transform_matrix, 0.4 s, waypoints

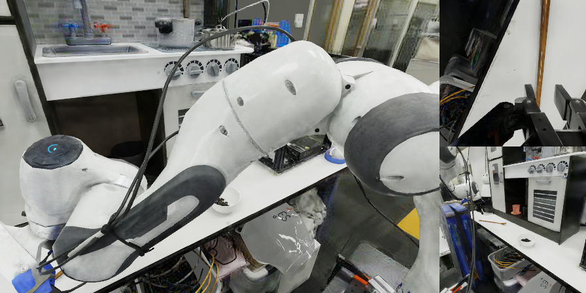R 573 544 134, 36 13 -92, 87 32 38, 28. Camera 84 522 626, 65 -59 -48, -65 -76 4
matrix: -0.342 0.869 0.358 0.573 0.940 0.317 0.128 0.544 -0.002 0.381 -0.925 0.134; gripper: 0.028

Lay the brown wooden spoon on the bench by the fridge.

matrix: -0.335 0.872 0.356 0.572 0.942 0.311 0.124 0.543 -0.003 0.377 -0.926 0.131
